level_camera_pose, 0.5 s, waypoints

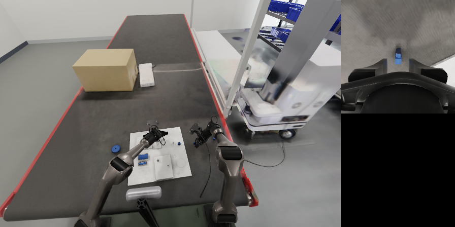R 168 876 575, -24 96 16, -54 1 -84, 36. L -121 864 627, -10 81 59, -99 0 -16, 16. Camera 925, -1 72 69, 100 2 0
R542719394476596516446501416036 L470716407490581559401500484016

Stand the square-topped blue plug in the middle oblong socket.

R542720394476596515445499416036 L470714410487576564401495486000
